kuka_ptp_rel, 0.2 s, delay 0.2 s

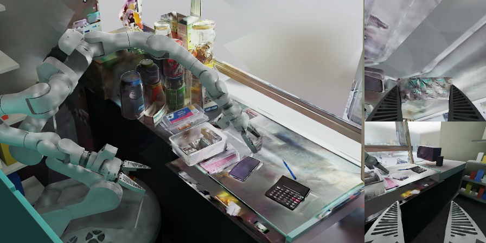R joints -128 3 9 -162 6 -16 6, 337 -262 99, 93 1 -37, 1 -100 1, 119. L joints -46 17 130 -53 45 -23 -18, 801 128 23, 62 -9 -78, 15 99 0, 116. Camera 609 -1489 1236, -8 82 -56, 99 10 0

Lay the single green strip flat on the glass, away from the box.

L: PTP_REL {A1 0.02, A2 -0.05, A3 -0.04, A4 0.02, A5 0.01, A6 0.05, A7 -0.05}
L: GRIP(120.0)
